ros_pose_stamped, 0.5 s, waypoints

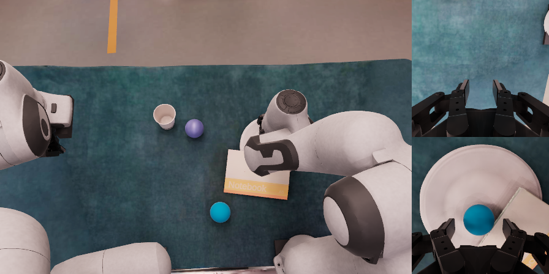R 358 -172 58, 1 0 -100, -94 -35 -1, 70. L 324 394 295, -3 0 -100, -100 0 3, 36. Camera 29 45 1151, 31 -2 -95, -6 -100 0
right_pose: {position: {x: 0.3581, y: -0.1721, z: 0.0578}, orientation: {x: -0.820, y: 0.572, z: -0.002, w: 0.002}}
right_gripper: {position: 0.0699}
left_pose: {position: {x: 0.3236, y: 0.3937, z: 0.2948}, orientation: {x: 0.708, y: -0.706, z: -0.013, w: 0.010}}
left_gripper: {position: 0.0356}

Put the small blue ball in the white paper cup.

right_pose: {position: {x: 0.3588, y: -0.1734, z: 0.0581}, orientation: {x: -0.820, y: 0.572, z: -0.004, w: 0.002}}
right_gripper: {position: 0.0300}
left_pose: {position: {x: 0.3234, y: 0.3935, z: 0.2948}, orientation: {x: 0.708, y: -0.706, z: -0.013, w: 0.010}}
